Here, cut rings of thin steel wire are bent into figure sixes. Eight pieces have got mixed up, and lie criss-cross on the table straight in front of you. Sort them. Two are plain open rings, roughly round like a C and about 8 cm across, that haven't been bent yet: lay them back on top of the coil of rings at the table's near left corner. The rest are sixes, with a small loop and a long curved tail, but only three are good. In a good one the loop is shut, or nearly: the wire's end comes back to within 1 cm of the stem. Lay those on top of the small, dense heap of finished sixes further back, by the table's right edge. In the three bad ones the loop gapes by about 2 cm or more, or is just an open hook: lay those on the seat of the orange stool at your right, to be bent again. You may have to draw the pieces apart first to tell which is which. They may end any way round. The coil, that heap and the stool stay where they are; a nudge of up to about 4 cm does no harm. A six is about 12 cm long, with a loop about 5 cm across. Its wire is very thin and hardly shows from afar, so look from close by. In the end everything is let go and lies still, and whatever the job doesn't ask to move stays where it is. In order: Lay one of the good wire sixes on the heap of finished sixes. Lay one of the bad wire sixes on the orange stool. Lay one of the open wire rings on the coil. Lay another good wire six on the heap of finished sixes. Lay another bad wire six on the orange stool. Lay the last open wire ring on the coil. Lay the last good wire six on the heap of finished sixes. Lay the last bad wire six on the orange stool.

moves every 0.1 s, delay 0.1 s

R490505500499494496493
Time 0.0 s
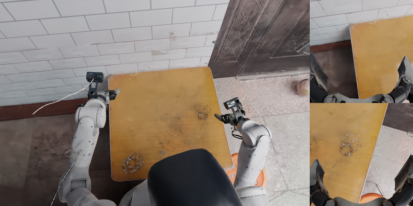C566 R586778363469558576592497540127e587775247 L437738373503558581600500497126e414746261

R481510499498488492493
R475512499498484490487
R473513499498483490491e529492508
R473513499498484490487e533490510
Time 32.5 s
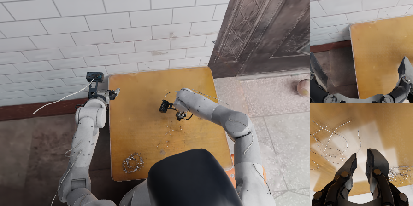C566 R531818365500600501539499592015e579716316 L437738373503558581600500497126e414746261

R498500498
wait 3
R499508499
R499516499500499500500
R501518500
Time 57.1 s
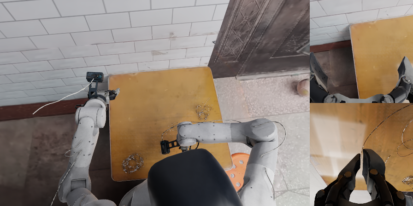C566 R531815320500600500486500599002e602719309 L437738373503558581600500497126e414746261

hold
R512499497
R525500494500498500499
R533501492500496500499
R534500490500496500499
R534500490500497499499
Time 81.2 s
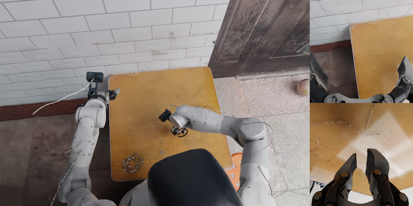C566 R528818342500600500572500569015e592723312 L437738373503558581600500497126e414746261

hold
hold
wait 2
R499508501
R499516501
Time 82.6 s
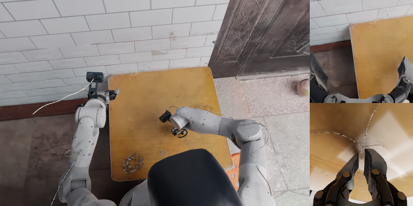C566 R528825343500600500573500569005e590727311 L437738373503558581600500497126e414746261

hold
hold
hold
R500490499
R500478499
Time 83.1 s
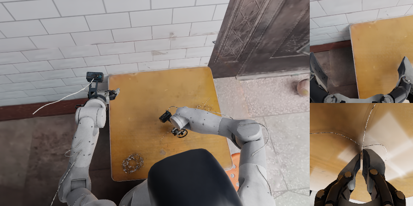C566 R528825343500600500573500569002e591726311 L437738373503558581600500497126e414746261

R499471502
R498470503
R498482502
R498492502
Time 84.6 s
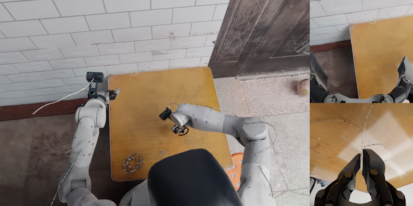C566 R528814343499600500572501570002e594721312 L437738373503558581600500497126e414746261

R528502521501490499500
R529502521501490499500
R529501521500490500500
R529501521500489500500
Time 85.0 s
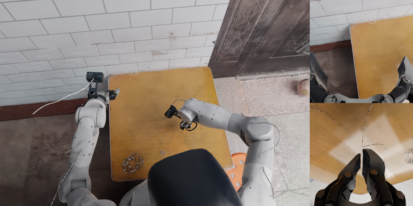C566 R538815350499600500560501580002e598719311 L437738373503558581600500497126e414746261

R529501522501490499500
R528502521501490499500
R529502521500490499500
R530501521500490499500
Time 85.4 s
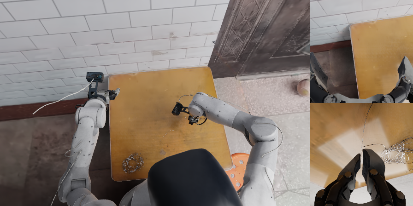C566 R549815358499600500546501589002e601718310 L437738373503558581600500497126e414746261

R529501521501490500500
R529501521500490500500
R530502520500489499500
R529502521501490499500
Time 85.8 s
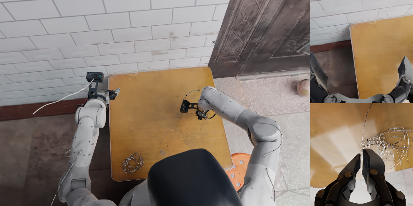C566 R560815366499600500531501595002e603717310 L437738373503558581600500497126e414746261

R517501512500494499500
R515503510500495499500e499506499
R514504510500492500500e498507499
R512504508500495500500
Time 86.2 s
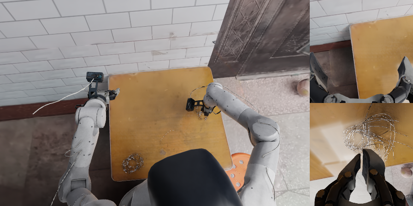C566 R568816372500600500520500598002e602718310 L437738373503558581600500497126e414746261

R510505506500497500500
R508507505500496500500
R508507504499497499500
R506507502499498499500
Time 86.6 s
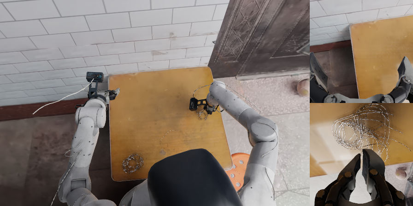C566 R572817374500600500515500599001e602719310 L437738373503558581600500497126e414746261

R504507502500498500500
R504508501500497500500
R503506500
R503506500
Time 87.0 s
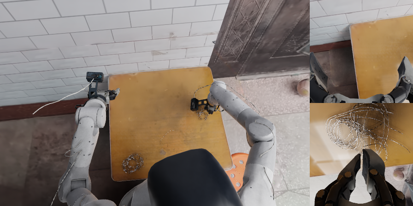C566 R574819376499600501512499599001e600720310 L437738373503558581600500497126e414746261

R503507500499498499500
R503506500e494498503
R502504499e496496502
R503501500
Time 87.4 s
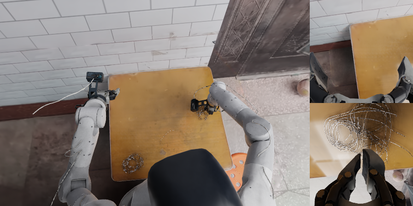C566 R574821376500600500510500600001e598721311 L437738373503558581600500497126e414746261

hold
hold
hold
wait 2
R500500500500499500515
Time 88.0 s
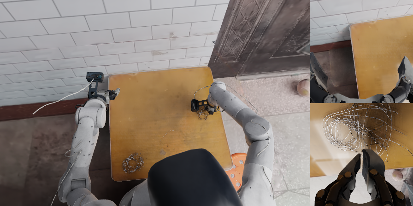C566 R575822376500600500510500600001e598720311 L437738373503558581600500497126e414746261

R500500500500499500515
R501500500500500500511
hold
hold
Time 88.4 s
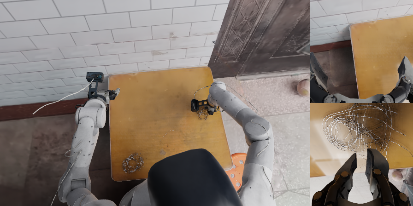C566 R575822376500600500509500600015e598720311 L437738373503558581600500497126e414746261

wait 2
R495489497500498500500
R490477494500496500500
R478480490501493501500
R470489486501490501500
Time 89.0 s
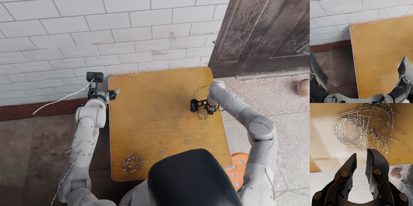C566 R572817374501600500506500600015e600717311 L437738373503558581600500497126e414746261

R466497482500489500500
R467500483500490500500
R467502482500489500500
R468502482500489500500
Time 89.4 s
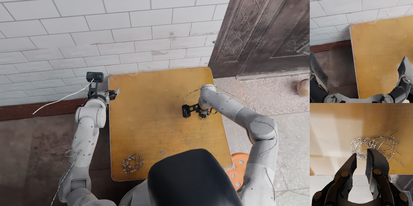C566 R559815368500600500491500600015e600715311 L437738373503558581600500497126e414746261

R467502482500490500500
R468502482500490500500
R468502482500489500500
R468502481499489500500
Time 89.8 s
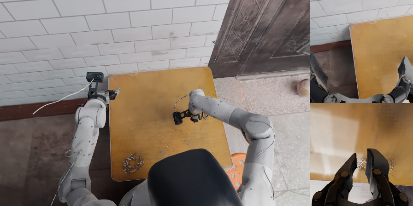C566 R546816361500600500477500597015e595715313 L437738373503558581600500497126e414746261

R468502481499490500500
R468503481500490500500
R468503481500489500500
R467503481500489500500
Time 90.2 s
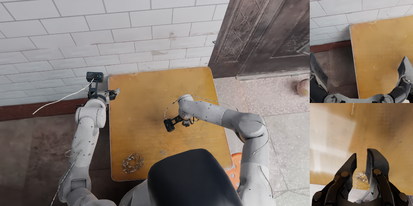C566 R533816355500600500463500593015e589716314 L437738373503558581600500497126e414746261

R480502489500494500500
R483501490500495500500
R482501490500494500500e485495502
R482501489499494500500e485494502
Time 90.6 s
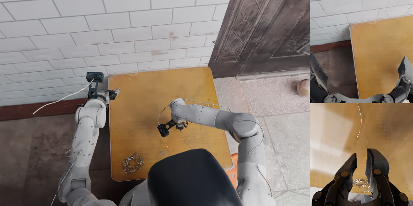C566 R524817350500600500454500589015e584716315 L437738373503558581600500497126e414746261

R488501493500496499500
R489501494500496500500
R489501494500496500500
R491501495
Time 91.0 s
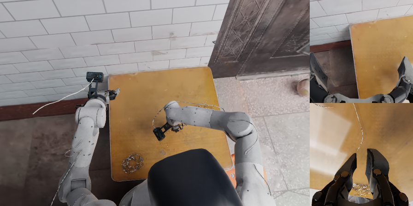C566 R518817347500600500448500585015e579715316 L437738373503558581600500497126e414746261

R492501495500498500500
R493501496e492493501
R494501497500498500500e492491501
R497500499
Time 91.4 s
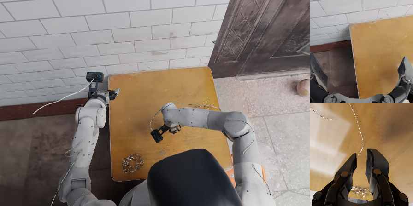C566 R515818345500600499446501584015e576715316 L437738373503558581600500497126e414746261

R496500498501498500500
R495500497
R496500498
Re496496500
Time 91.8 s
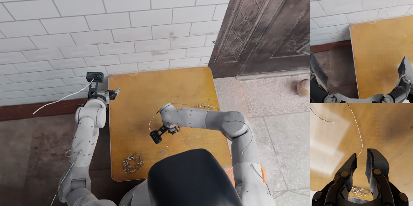C566 R514818345500600500444500583015e575714316 L437738373503558581600500497126e414746261

hold
hold
hold
hold
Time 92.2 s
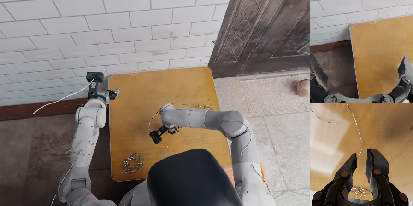C566 R513818345500600500444500583015e574713316 L437738373503558581600500497126e414746261

hold
R500508500500497500500
R500516500500495500500
R501519498499496499500
R501517498
R501511499
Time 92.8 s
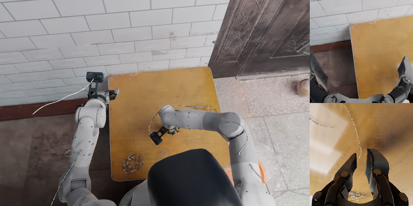C566 R513823345500600500440500580015e572716316 L437738373503558581600500497126e414746261

R502507499
R501504499500500500494e494494501
R500503499500500500494e493492501
R502502500500500499488
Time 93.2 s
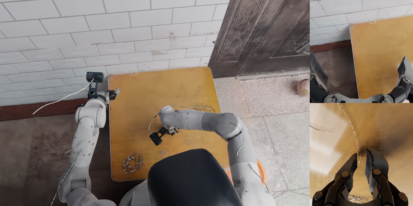C566 R512825345499600500440500580011e570716316 L437738373503558581600500497126e414746261

R507504501500500498492
R505503500
R502501499
hold
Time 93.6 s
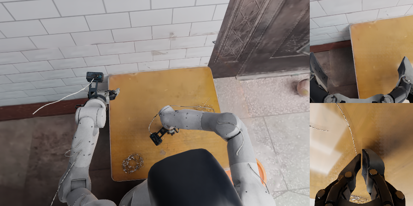C566 R513825345500600500440500580000e570716316 L437738373503558581600500497126e414746261

hold
R501489499
R501477500
R499471502
R499471502
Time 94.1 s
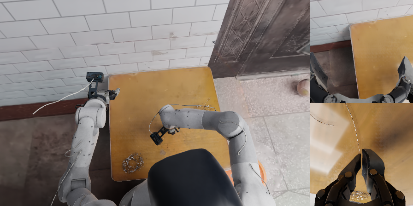C566 R513820344501600499440501580000e571713316 L437738373503558581600500497126e414746261

R499483500e502483501
R499494501e499490501
R500499500
hold
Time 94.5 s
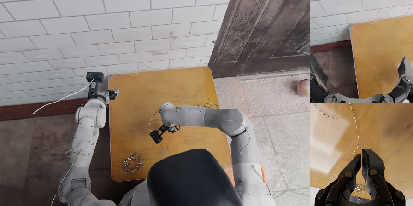C566 R513814344500600499440501580000e572707317 L437738373503558581600500497126e414746261

hold
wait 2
R501509498501501500514
R502516497501501500510
R503514495499500500507
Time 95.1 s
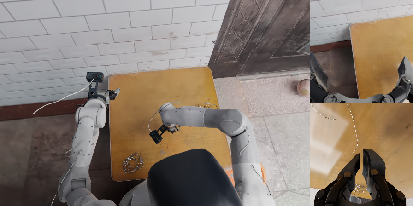C566 R513816345500600501441500580007e572708317 L437738373503558581600500497126e414746261

R502511497499500500505
R502511499500501500505
R502512498
R501508498
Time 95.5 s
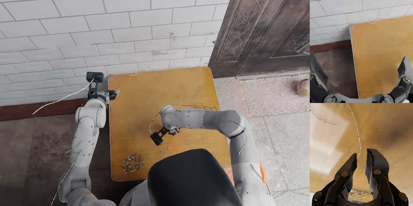C566 R514820343500600500441500581014e572711317 L437738373503558581600500497126e414746261

R500506499e494498500
R500506500e493498500
R502507501
R501507501
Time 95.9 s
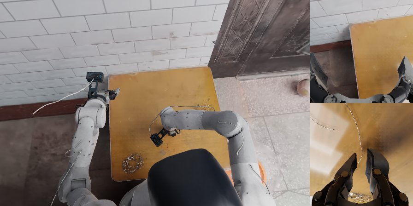C566 R514823343500600500441500581015e570711316 L437738373503558581600500497126e414746261

R500506500
R500505500
R501503500
hold
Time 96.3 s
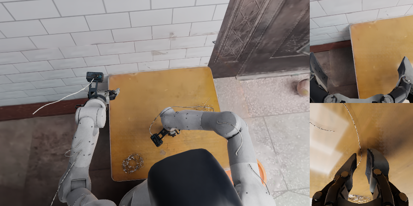C566 R514825343500600500441500581015e569712316 L437738373503558581600500497126e414746261

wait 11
R500502500
R500503500
R501503499
R501503499
R501503499
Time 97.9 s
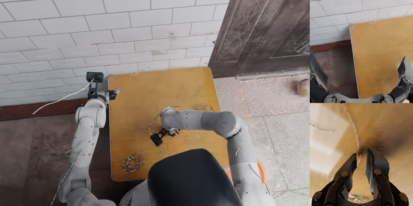C566 R514825343500600500441500581016e569713316 L437738373503558581600500497126e414746261

R501503498
R501503498
R501503499
R501503499
R501503498
R502503498
R502503498
R501503498
R501503498
R501503498
R501503498500500500493
R501503498500500500493
R501502499
R502501499
R502500499
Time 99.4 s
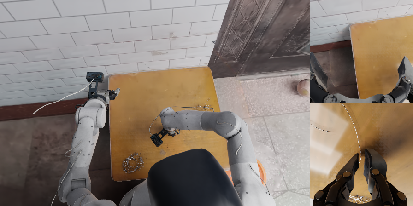C566 R514825343500600500441500581008e569713316 L437738373503558581600500497126e414746261

hold
hold
R501500500500500500493
R501500500500500500493
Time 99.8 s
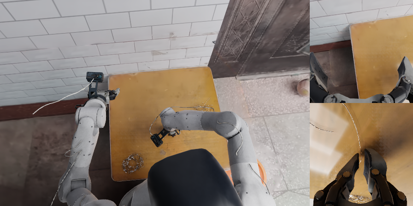C566 R514825343500600500441500581005e570712316 L437738373503558581600500497126e414746261

hold
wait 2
R500489500
R500477500
R498471501
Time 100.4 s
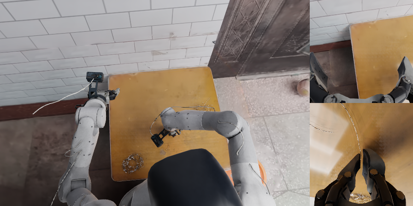C566 R515823342500600500441500581002e571711316 L437738373503558581600500497126e414746261

R497471501
R498483501
R498494501
hold
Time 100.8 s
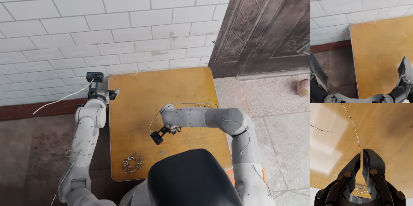C566 R514814343500600501441499581002e573705317 L437738373503558581600500497126e414746261

hold
R512499495499498500499
R524499491499497500499
R533500490500496499499
R534500489500495500499
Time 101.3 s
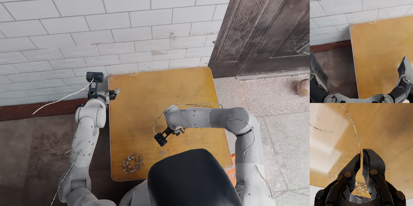C566 R520814341500600500439500579002e579703317 L437738373503558581600500497126e414746261

R534499488499495500499
R535499488500496500499
R534499488500496500499
R535500487499496500499
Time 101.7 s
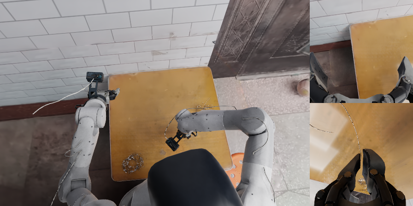C566 R534814336500600500433500574002e591700315 L437738373503558581600500497126e414746261

R534500488499496500499
R535500488500496500499
R535499488500496500499
R535499487499496500499
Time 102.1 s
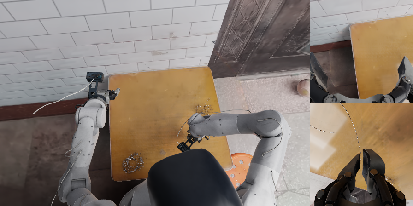C566 R548814331500600501429499570002e603698310 L437738373503558581600500497126e414746261

R534500488499496500499
R534500488500496499499e523490486
R535500487500496499499e521489485
R535499488500496500499
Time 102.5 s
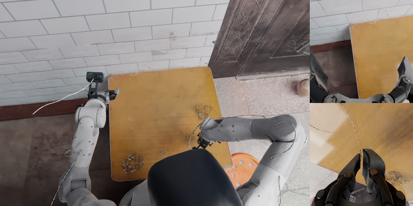C566 R562814326500600500424500565002e614696304 L437738373503558581600500497126e414746261

R535499489499496500499
R535499488499496500499
R535500488500496500499
R535500487500497500499e516487482
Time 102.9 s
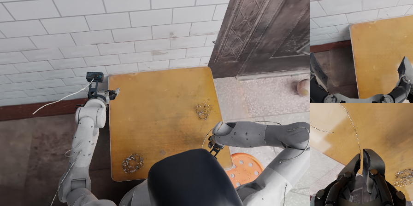C566 R576814321500600500419500559002e624693296 L437738373503558581600500497126e414746261

R535500488499497500499e512485483
R536499490500496499499
R536499489500496499499
R534499488500496500499
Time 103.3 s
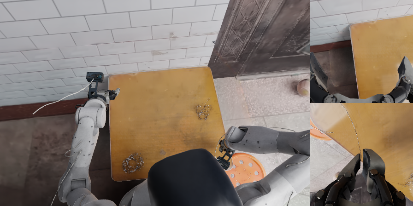C566 R590814316500600500416500554002e630689288 L437738373503558581600500497126e414746261

R535500489500497500499
R535501489500497500499e504485488
R536503489500496500499e500485493
R538505489499495499499
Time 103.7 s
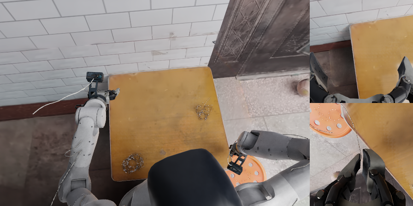C566 R603815311499600500412499548002e633684281 L437738373503558581600500497126e414746261

R537508489499495499499
R536510490500495499499
R534515490500495499499
R533518490500495499499
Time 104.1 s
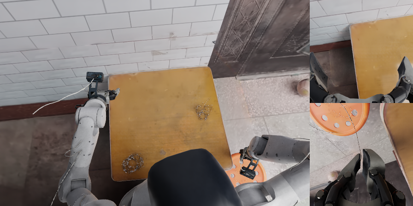C566 R616818306499600500408499540002e633682280 L437738373503558581600500497126e414746261

R529523489499495499499
R526526490499495499499e501519508
R520530493500495500499e501524509
R517533495500494499499
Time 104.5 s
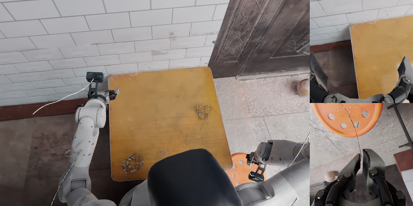C566 R627828302500600500405500533002e634688281 L437738373503558581600500497126e414746261

R511535495499495499499
R507536497500495500499
R504536498500495500499
R502537498499496500499
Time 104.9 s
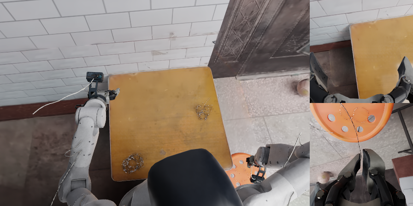C566 R631842301500600500403500525002e635701283 L437738373503558581600500497126e414746261

R500537499499496500499
R500537499500495500499
R500538498500495500499
R501538497499495500499
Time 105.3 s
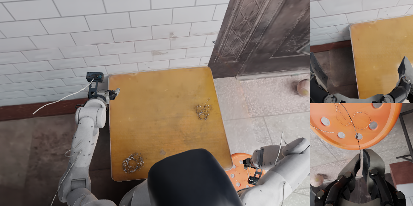C566 R631856301500600500402500518002e630715288 L437738373503558581600500497126e414746261

R501537498499495499499
R501537499500495499499
R500523499
R501520498
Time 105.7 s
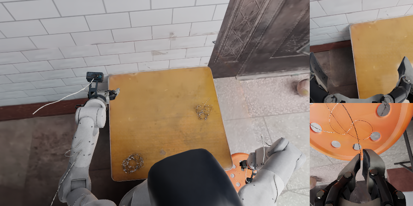C566 R631870301500600500401500512002e623728292 L437738373503558581600500497126e414746261

R500522501500498500499
R499518500
R501515499
R500514500
